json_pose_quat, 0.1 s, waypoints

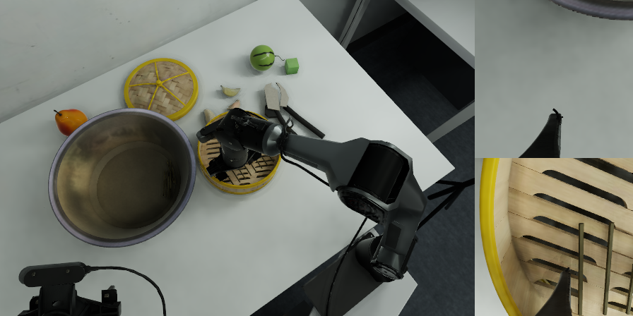R 354 -136 50, -2 -1 -100, -1 -100 1, 68. L 253 244 187, 35 -5 -94, -47 -87 -12, 77. Camera 144 1 783, 29 -20 -94, -54 -84 1
{"right": {"position": [0.354, -0.136, 0.050], "rotation": [0.005, 1.000, -0.006, -0.009], "gripper": 0.068}, "left": {"position": [0.253, 0.244, 0.187], "rotation": [0.019, -0.952, 0.250, -0.177], "gripper": 0.077}}

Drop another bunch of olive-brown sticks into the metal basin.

{"right": {"rotation": [0.005, 1.000, -0.005, -0.010]}, "left": {"position": [0.250, 0.243, 0.187], "rotation": [0.010, -0.952, 0.247, -0.179], "gripper": 0.078}}
